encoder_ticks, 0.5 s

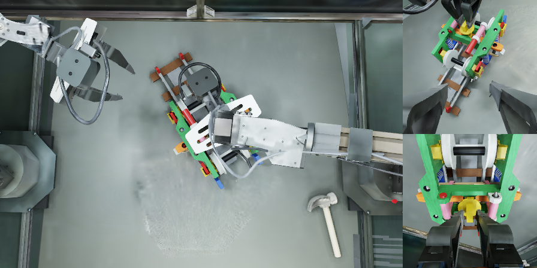R joints -10 11 4 -12 65 54, 106 -35 143, 22 15 -96, -53 85 1, 17. L joints 51 -15 25 -45 66 95, 169 149 242, -20 -67 -71, -87 46 -19, 45. Camera -4 0 845, 13 -1 -99, 1 -100 1
1938,2168,2092,1906,2783,2662,17,2626,1877,2333,1538,2802,3132,45

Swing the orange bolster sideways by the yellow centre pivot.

1937,2172,2087,1906,2789,2659,4,2626,1877,2333,1538,2802,3132,46
